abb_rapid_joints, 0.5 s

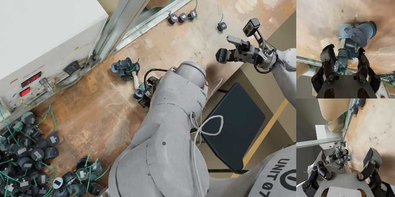R joints -121 -61 130 -83 24 -14 65, 256 -465 120, 80 46 -38, -30 -23 -93, 120. L joints 12 -116 37 -54 71 -47 -19, 285 -162 25, 6 -8 -99, -31 95 -10, 67. Camera 358 199 764, -10 -43 -90, -61 -68 40
T_ROB_R: MoveAbsJ [-121.1,-61.2,129.9,-82.8,24.0,-14.4,65.0], vmax, fine, tool0;
T_ROB_R: g_MoveTo 120.2;
T_ROB_L: MoveAbsJ [12.5,-115.5,37.1,-53.9,71.0,-47.1,-18.6], vmax, fine, tool0;
T_ROB_L: g_MoveTo 67.3;

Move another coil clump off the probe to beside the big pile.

T_ROB_L: MoveAbsJ [7.7,-113.2,33.4,-60.6,66.6,-48.9,-23.2], vmax, fine, tool0;
T_ROB_L: g_MoveTo 26.7;
